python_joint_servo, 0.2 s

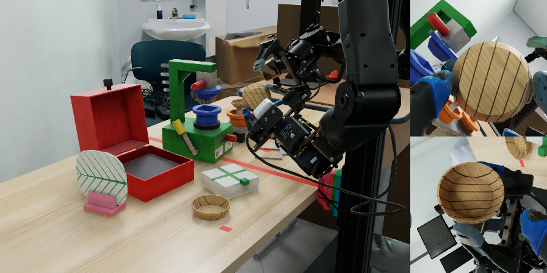R joints -3 7 -3 103 77 -33 -79, 229 12 216, 16 90 -41, -42 -31 -85, 85. L joints 14 -15 39 65 -36 -37 -68, 228 54 197, 86 -31 40, -50 -46 73, 64. Camera -266 912 470, 56 -75 -34, -80 -60 -1
right.servo_j([-0.060, 0.119, -0.055, 1.791, 1.340, -0.573, -1.378])
right.gripper.move(0.085)
left.servo_j([0.248, -0.265, 0.682, 1.126, -0.627, -0.641, -1.182])
left.gripper.move(0.064)

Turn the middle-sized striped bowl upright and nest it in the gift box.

left.servo_j([0.236, -0.269, 0.698, 1.122, -0.628, -0.641, -1.203])
left.gripper.move(0.057)
